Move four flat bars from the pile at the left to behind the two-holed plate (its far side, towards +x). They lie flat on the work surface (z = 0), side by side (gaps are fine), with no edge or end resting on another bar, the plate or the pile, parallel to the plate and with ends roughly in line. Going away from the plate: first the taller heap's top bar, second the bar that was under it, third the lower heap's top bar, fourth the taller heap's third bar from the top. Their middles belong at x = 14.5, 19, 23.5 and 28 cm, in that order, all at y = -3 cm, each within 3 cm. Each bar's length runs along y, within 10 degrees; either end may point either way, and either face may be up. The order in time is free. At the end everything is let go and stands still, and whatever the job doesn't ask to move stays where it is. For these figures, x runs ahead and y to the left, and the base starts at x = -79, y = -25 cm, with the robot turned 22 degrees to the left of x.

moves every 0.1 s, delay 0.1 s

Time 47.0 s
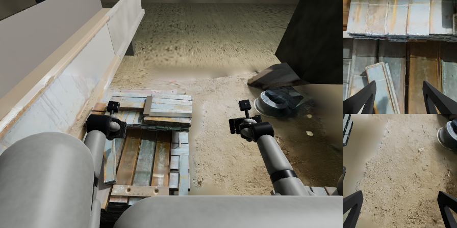C546 R584651387513566574598479502089e573599269 L437644367493584553600509498057e446598263

L484493455483500494500
L487495468488500496500
L496499483493501497500
L497499493
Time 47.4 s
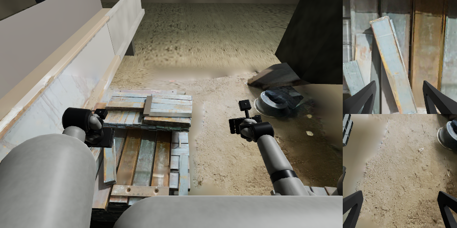C546 R584651387513566574598479502089e573599269 L431642350500595532600500497057e439595260

hold
hold
hold
L499508500501494499500
L497517501501488500500
